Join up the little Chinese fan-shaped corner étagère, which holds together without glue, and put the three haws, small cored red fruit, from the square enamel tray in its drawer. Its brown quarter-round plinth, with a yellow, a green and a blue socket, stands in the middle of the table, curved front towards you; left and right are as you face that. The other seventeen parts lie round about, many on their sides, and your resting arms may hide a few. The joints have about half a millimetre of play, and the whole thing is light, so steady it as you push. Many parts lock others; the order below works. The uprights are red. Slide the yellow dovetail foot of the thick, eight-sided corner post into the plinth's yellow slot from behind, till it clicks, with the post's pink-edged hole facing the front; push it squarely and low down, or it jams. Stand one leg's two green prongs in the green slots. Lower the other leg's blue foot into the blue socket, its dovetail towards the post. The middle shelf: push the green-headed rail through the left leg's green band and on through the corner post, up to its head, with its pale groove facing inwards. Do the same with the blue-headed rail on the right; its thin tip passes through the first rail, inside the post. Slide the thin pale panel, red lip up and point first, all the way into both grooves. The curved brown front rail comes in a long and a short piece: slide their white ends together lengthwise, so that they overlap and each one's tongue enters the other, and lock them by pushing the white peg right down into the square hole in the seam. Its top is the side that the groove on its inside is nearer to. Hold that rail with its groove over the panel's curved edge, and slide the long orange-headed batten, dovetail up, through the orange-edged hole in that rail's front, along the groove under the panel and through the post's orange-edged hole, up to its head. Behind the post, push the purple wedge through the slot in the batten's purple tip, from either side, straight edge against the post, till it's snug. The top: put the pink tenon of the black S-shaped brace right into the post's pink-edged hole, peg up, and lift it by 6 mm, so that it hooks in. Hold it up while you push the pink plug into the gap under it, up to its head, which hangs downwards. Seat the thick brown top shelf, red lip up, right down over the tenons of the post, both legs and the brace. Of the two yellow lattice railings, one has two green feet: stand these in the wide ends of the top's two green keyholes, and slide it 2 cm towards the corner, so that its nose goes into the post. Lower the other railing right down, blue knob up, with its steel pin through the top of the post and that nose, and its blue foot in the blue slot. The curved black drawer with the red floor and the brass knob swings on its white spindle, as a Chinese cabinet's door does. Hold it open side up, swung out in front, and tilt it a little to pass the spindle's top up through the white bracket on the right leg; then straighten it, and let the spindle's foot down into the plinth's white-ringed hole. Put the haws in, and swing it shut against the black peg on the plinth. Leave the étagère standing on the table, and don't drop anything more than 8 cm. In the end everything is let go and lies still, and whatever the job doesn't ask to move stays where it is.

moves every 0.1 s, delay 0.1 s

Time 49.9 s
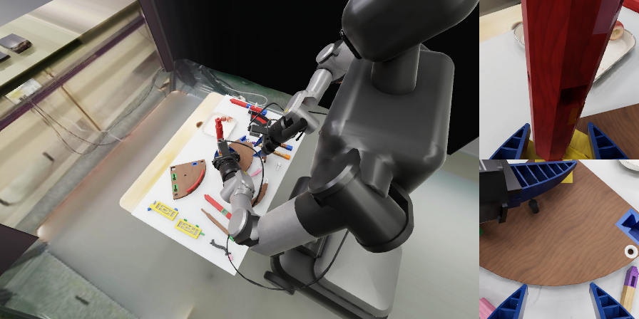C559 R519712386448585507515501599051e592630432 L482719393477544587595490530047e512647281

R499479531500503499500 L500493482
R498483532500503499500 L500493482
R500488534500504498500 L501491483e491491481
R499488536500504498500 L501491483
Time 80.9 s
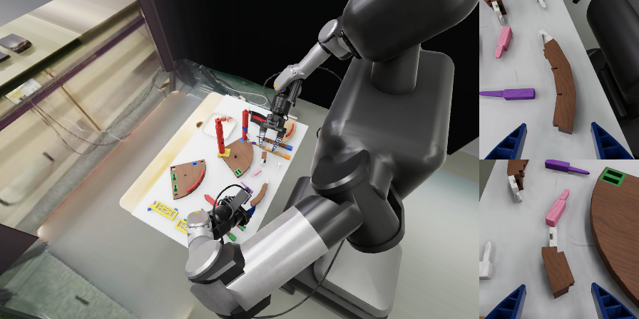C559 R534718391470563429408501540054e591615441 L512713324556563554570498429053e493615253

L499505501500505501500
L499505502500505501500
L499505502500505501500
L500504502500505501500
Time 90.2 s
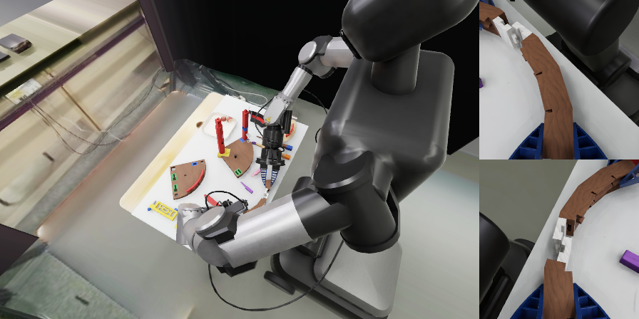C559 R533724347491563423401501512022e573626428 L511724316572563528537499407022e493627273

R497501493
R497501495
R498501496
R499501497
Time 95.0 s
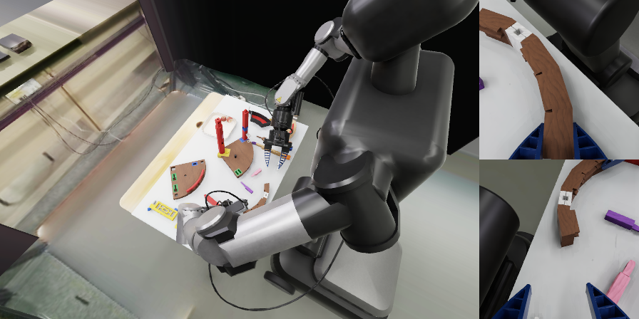C559 R540714366484564425402500521045e589616440 L511724316572563528537500407022e493627273

R518499528499504500500
R516501528501505500500
R514504524501505500500
R513504519500504500500
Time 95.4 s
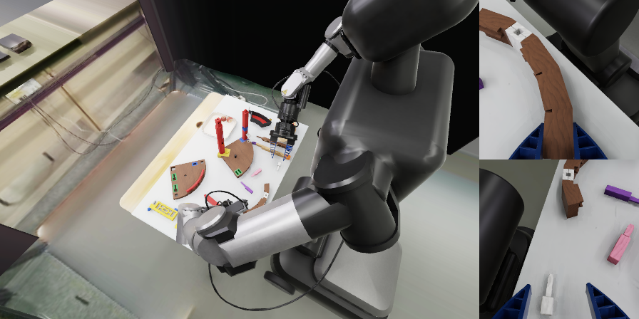C559 R546714376480563425404500526045e598614443 L511724316572563528537499407022e493627273

R513506519500504499500
R510505516500504499500e518503499
R508504513e515503498
R505505507500503500500
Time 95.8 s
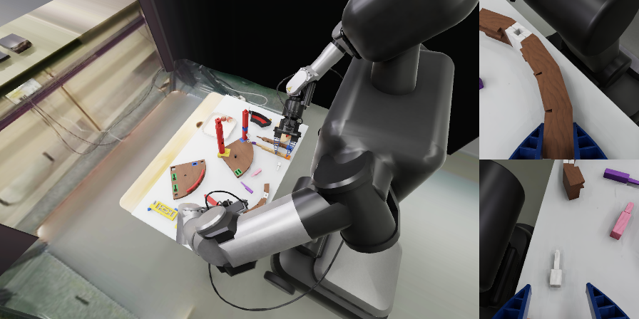C559 R550715382477563426405501531045e604614443 L511724316572563528537499407022e493627273

R502507503500503500500
R502508501500503500500
R500507500500503500500
R501507500500503500500
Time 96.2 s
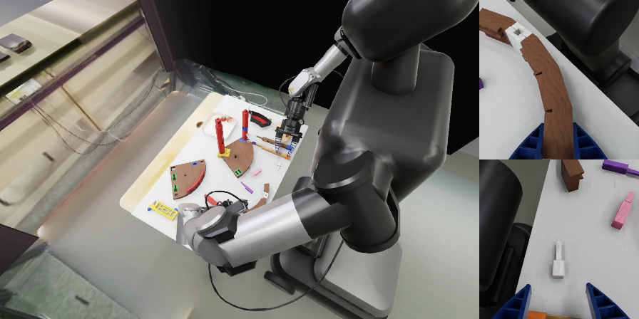C559 R552718383474563427406501534045e607616442 L511724316572563528537499407022e493627273

R501507500500503500500
R501505500
R500502500
R499501501
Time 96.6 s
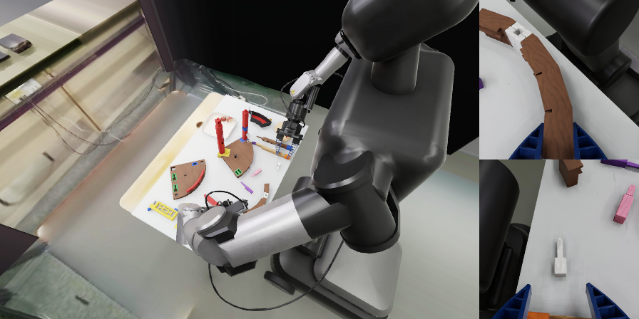C559 R552720382472563428407501537045e608618441 L511724316572563528537499407022e493627273

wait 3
R497505496500500500492
R495510491500500500492
R496511489500500500495
R497508492
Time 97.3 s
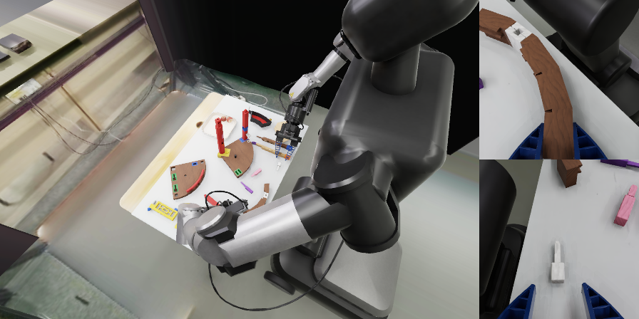C559 R550722380472563428407501537038e607620440 L511724316572563528537499407022e493627273

R499505496
R500504497
R499505497
R499506495
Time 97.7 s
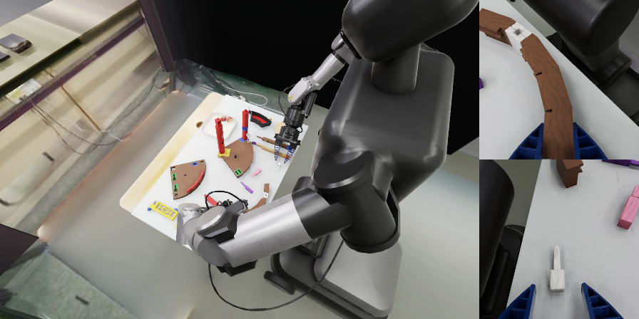C559 R550724378472563428407501537037e605622439 L511724316572563528537499407022e493627273

R499506495
R499505496
R499504497
R500503499500501500463
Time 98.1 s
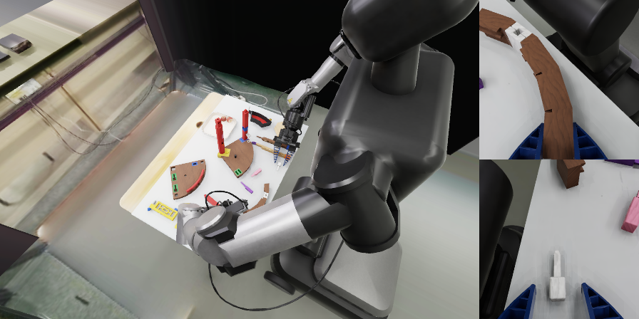C559 R549726376472563428407501537037e604624438 L511724316572563528537499407022e493627273

R501501500500501500463
R501501500501500500478
R500500501501500500489
R501500501500500500489
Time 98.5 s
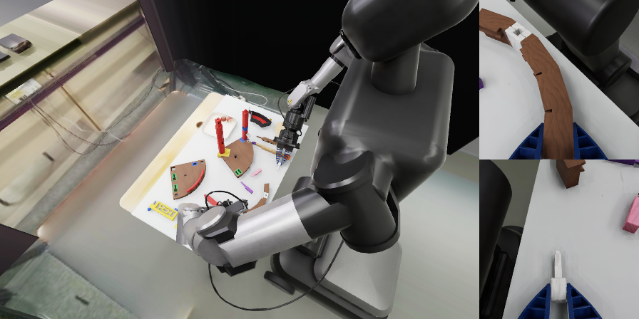C559 R549727376471563428407501538012e605624437 L511724316572563528537499407022e493627273

R501500501500500500489
hold
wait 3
R500489501
R500478501
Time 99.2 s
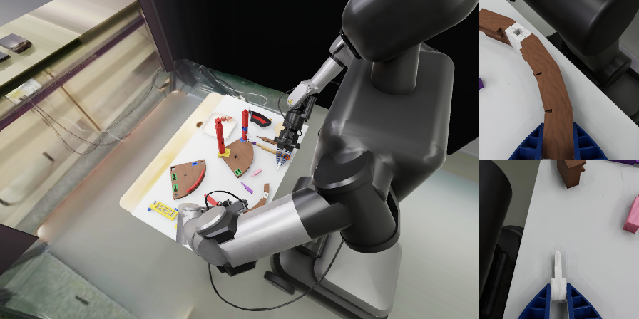C559 R549726376471563428407501538012e605624438 L511724316572563528537499407022e493627273

R496480503500504499490
R492488504500509497490
R487489504499514496490
R483486503499516495490
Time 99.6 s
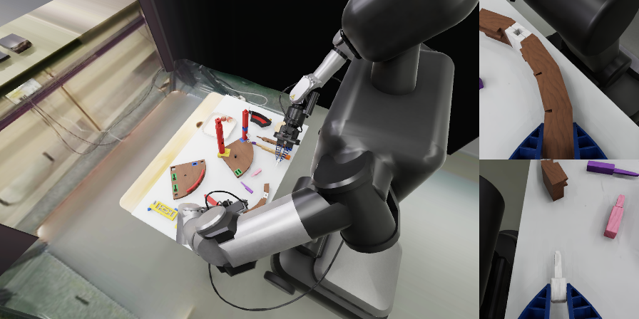C559 R546720377466564431412503547012e606618441 L511724316572563528537499407022e493627273

R481484500499517494490
R480482497498517495490
R480482492498516495490
R479482489498516494490
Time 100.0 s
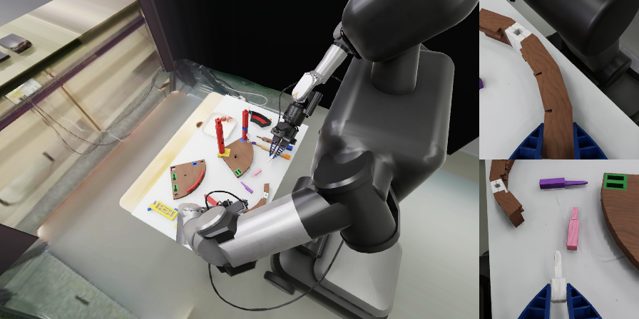C559 R538714378454566441428511568012e604613443 L511724316572563528537499407022e493627273

R480482484497514494490
R482484481497512494490
R490490486487521485490
R497495493476531477490
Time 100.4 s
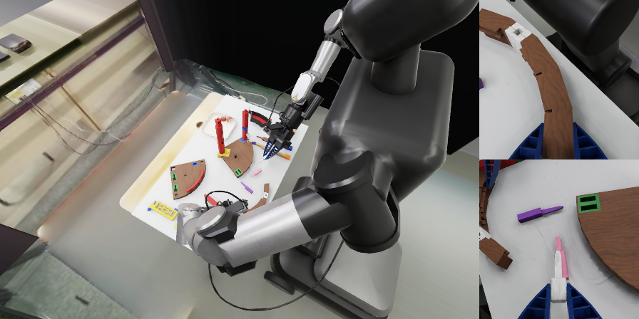C559 R530708373449569448449524583012e595608445 L511724316572563528537499407022e493627273

R500499499473535474490
R500501502473536473490
R499501502473536473490
R500501502473536473490
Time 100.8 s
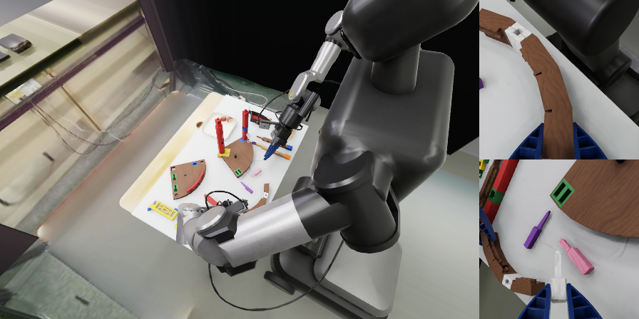C559 R530707371449568448511565575012e597610444 L511724316572563528537499407022e493627273

R500500501474536473490
R500500501474536473490
R499500501473536474490
R500500501473536473490
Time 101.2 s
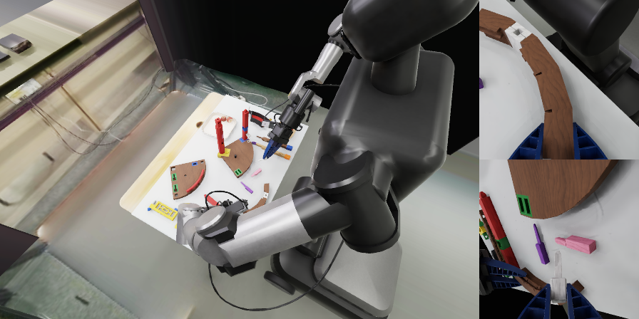C559 R530707371449568448568569524012e600612444 L511724316572563528537499407022e493627273

R500501502473536473490
R499500501474536474490
R492495491484526482490
R484488478493515490490e505519491
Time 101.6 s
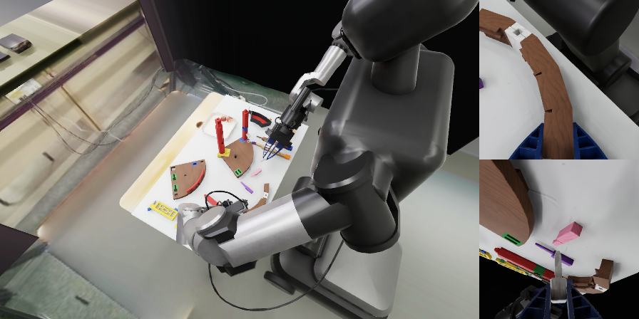C559 R529707371449570450586536463012e604615442 L511724316572563528537499407022e493627273

R480482466494510494490e495521489
R484485464496507495490
R486487464496506494490
R490491463495503494490
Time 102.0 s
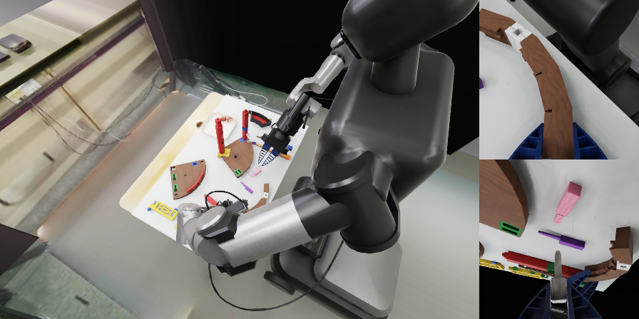C559 R523702360450573453582523448012e603623438 L511724316572563528537499407022e493627273

R494494462495499494490
R497496462496498493490
R504503465498495492490
R510507468498492493490
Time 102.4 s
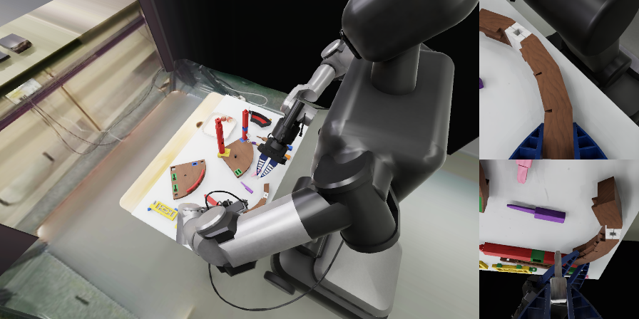C559 R522701345458575449584512447012e595630433 L511724316572563528537499407022e493627273

R510509475499492494490
R507506483499494496490
R507506489500494497490
R508507492500495497490
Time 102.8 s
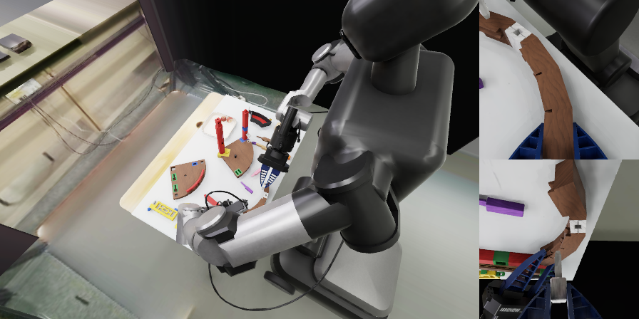C559 R526704336469577444590504456012e587631430 L511724316572563528537499407022e493627273

R508507493500495498490
R507506494500496499490
R504504496500497499490
R502504497
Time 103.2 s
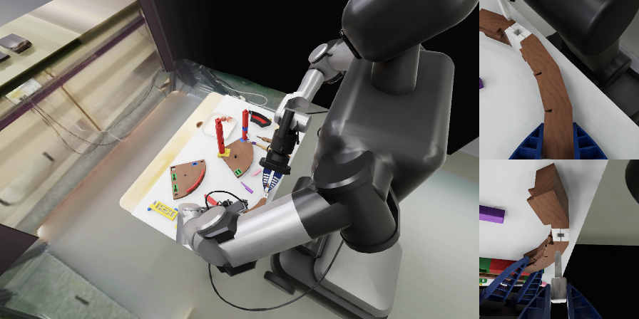C559 R529706334475578442592501461012e584631429 L511724316572563528537499407022e493627273

R500506499
R500507499
R500508499
R500505499
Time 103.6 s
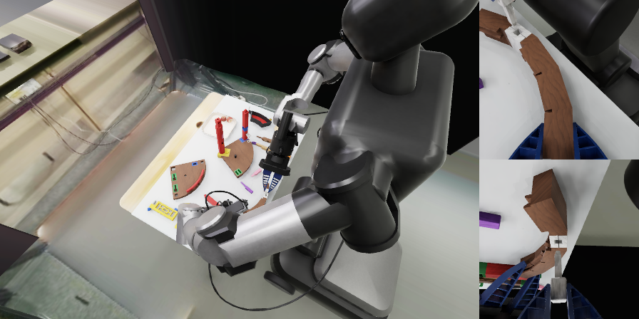C559 R529708334475578442593501462012e583631429 L511724316572563528537499407022e493627273

R501503499
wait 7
R500501500
R500503500
R500505500
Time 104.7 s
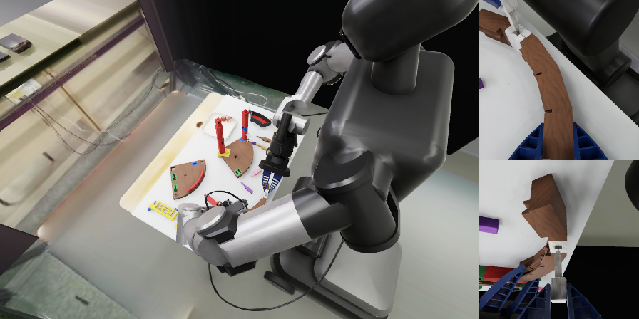C559 R529710334475577442593501462012e583631428 L511724316572563528537499407022e493627273

R501505500
R501506500
R500506500
R500504500
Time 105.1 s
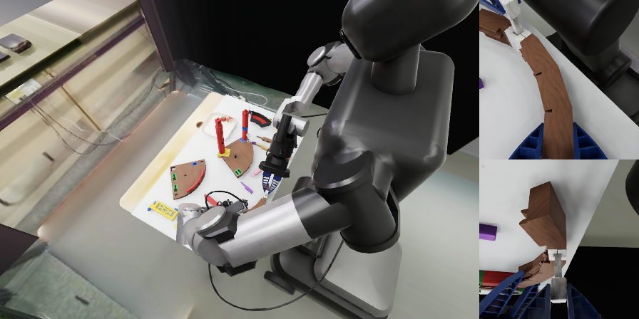C559 R529712334476577442593501462012e583632427 L511724316572563528537499407022e493627273

hold
hold
hold
R500504500
R500507500
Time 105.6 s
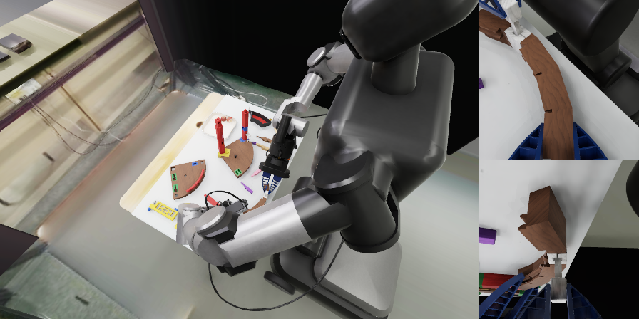C559 R529713333475577442593501462012e583633427 L511724316572563528537499407022e493627273

R500508500
R500507500
R500505500
R500505500
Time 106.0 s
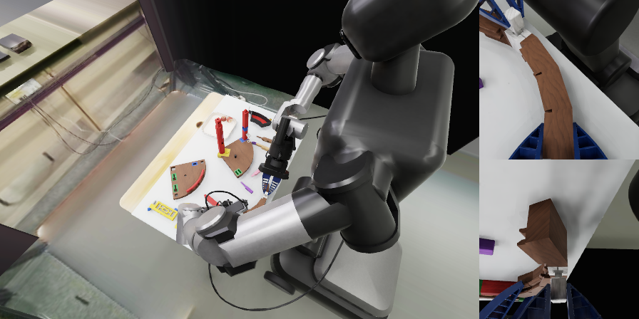C559 R529716333475577442593501462012e583633426 L511724316572563528537499407022e493627273

R500506500
R500506500
R500503500
hold
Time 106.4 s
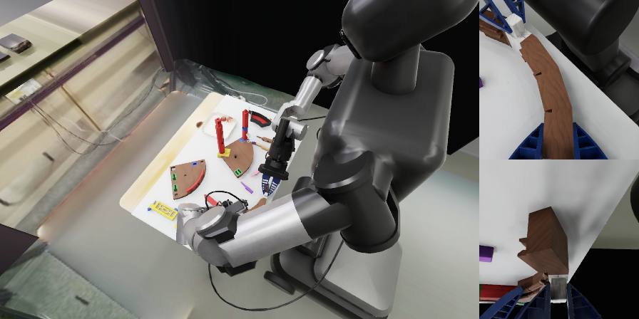C559 R529717333475577441592501462012e583634426 L511724316572564528537499407022e493627273

R501502501
R501502501
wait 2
R501502501
R501502501
R501502501
R501502501
R501502501
R501502501
R501502501
R501502501501500499514
R501502501501500499510
R504490509501500500507 L500500500500500500514
R506478516 L499500499500500500514
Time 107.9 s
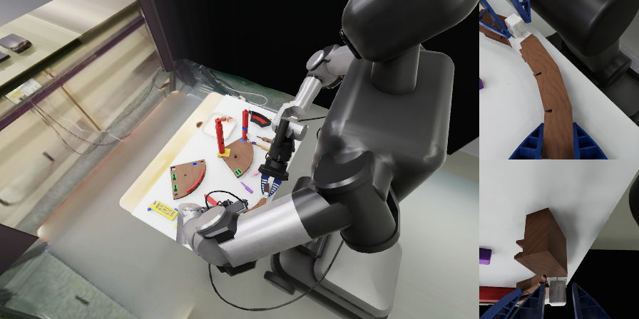C559 R530717334476578442593500462022e583633426 L511724316572563528537499407022e493627273

R504478521500501504523 L488491495500500500511
R503483520499501507523 L477482490
R504491514499501506513 L476484491
R505495521499502507500 L484490493499502504508
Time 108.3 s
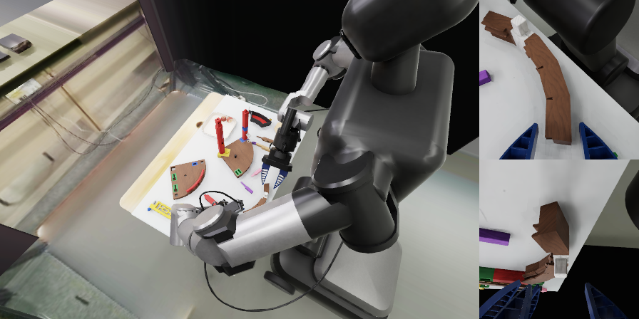C559 R532710341471576442592506462044e590628433 L506719314572563528537499407034e491625273

R505495531499502510500 L489493494499505506508
R507499535500502508500 L489493493499505506505
R507503532500502507500 L482491486499508509500
R506505534500502508500 L475488479499511513500
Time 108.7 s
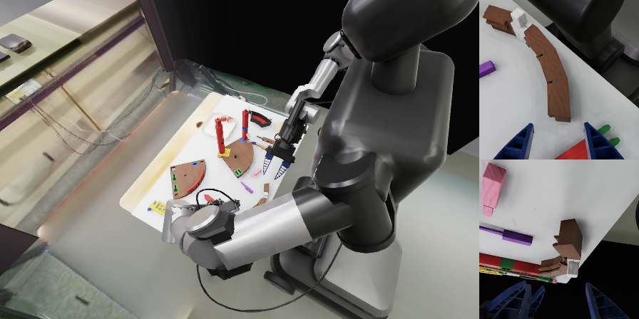C559 R533708351460570441590517459044e598623438 L501716312569569523530501405042e489619271

R505507526501502505500 L481491485499507509500
R503504511509488512500 L483493483499507508500
R500500501516475522500 L479493476498510511500
R498500502514480517500 L480493480499508510500
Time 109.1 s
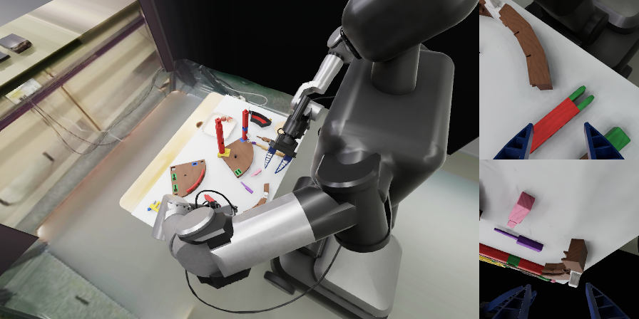C559 R535709358455567441589535472044e601619440 L493713305561578514518504402042e486611267

R499500502514480518500 L482495480499508510500
R500499501519472524500 L478497473499511512500
R500499500513480517500 L482497479499508509500
R499499500514479518500 L485500481499508509500
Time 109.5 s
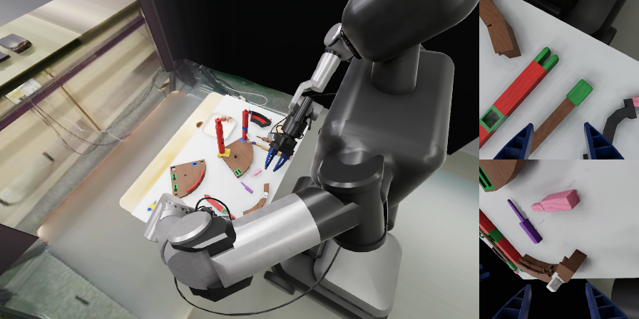C559 R535710359455567441577562512044e598617441 L485711296550587506504505400042e486603262

R500500500520471525500 L483503476499511513500
R499499500522467528500 L484508474498512515500
R499498499521467528500 L490512478498512514500
R499499500522467529500 L497514486499511511500e505501487
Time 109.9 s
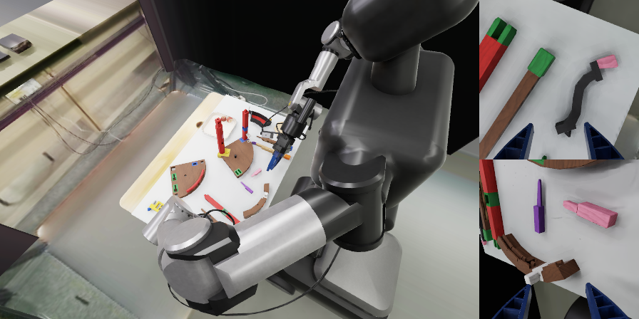C559 R535710359455567441536574557044e595616442 L479713288533594498488502401042e486598257

R500499500522467529500 L500514491499509509500e505505489
R500499499522467528500 L502509497500504505500
R499499499522467528500 L502503497
R499498499522467529500 L500500496
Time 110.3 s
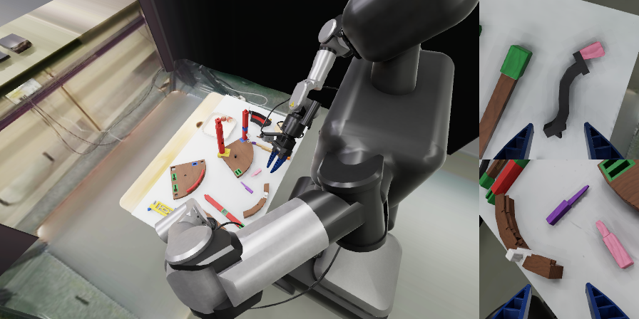C559 R535710359455567441471551581044e592614442 L478717286522597495478500402042e488599255

R500499499522467528500 L500500496
R501504513513483520500 L500501497
R500507526502497512500 L500501497
R502510527500503505500 L500501497e502505496
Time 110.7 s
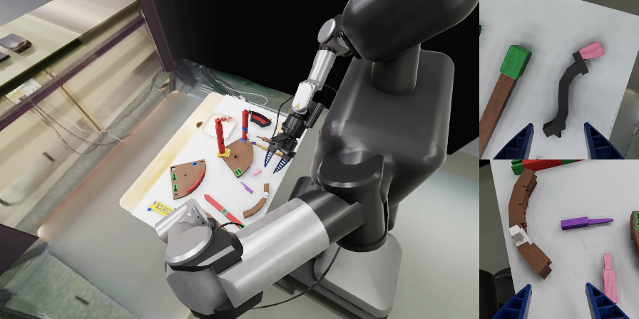C559 R535710361453565440431516571044e593615442 L478717286522597495478500402042e488599254

R498510521500504505500 L500501497e503505496
R496509517500503507500 L500501496
R498512519500504506500 L499500496
R497509514500503506500 L499500496
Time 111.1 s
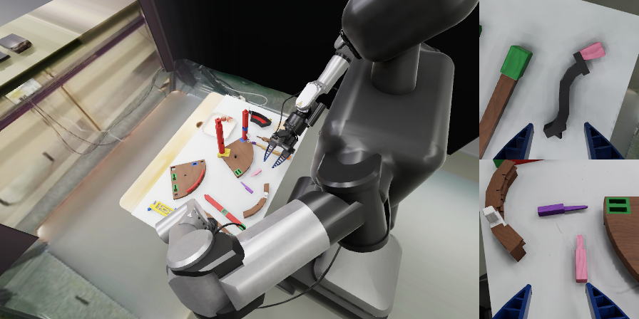C559 R534715369446560442432509573044e609621439 L479717286522597495478500402042e488600253

R497508512500503505500 L499500497
R498505508499502502500 L499500497
R497504504500502502500 L499500497
R494504502500501504500 L500500497
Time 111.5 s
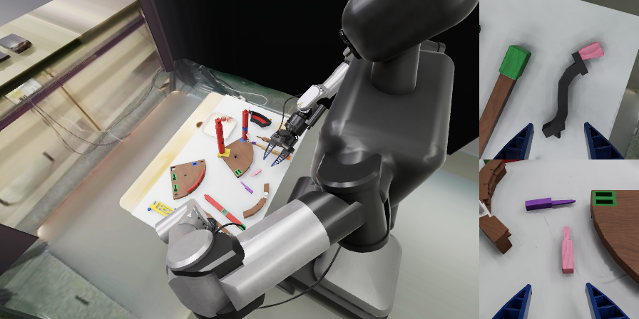C559 R534717373441557443434506575044e618627433 L478717286522597495478500402042e488600253

R495505500500501504500 L500500498
R495505502500502503500
R496505501500502503500
R496505501500502503500
